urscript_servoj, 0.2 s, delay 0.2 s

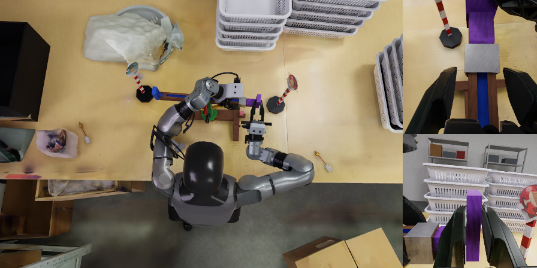R joints -68 -83 88 -39 44 -32 -76, 316 -158 279, 96 2 27, 0 -100 7, 14. L joints -104 21 -47 31 -30 53 -67, 328 -91 240, -2 -74 -68, -100 3 -1, 47. Camera -48 9 1340, 21 2 -98, 10 -100 0
servoj([-1.1906, -1.4545, 1.5445, -0.6754, 0.7699, -0.5623, -1.3297]) # right
rq_move(212) # right
servoj([-1.8153, 0.3744, -0.8176, 0.5426, -0.5156, 0.9188, -1.1703]) # left
rq_move(108) # left

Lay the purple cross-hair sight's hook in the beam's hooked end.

rq_move(255) # right
servoj([-1.8153, 0.3744, -0.8176, 0.5413, -0.5156, 0.9219, -1.1693]) # left
rq_move(136) # left
